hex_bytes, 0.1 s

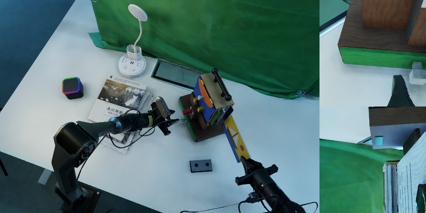R 292 847 189, -30 50 82, -95 -6 -31, 4. L 58 946 391, 77 54 33, 39 -1 -92, 35. Camera 1020, 0 91 42, 100 0 0

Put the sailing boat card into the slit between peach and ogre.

800800800800800800FFF7E981380B7DE7FE813A4D
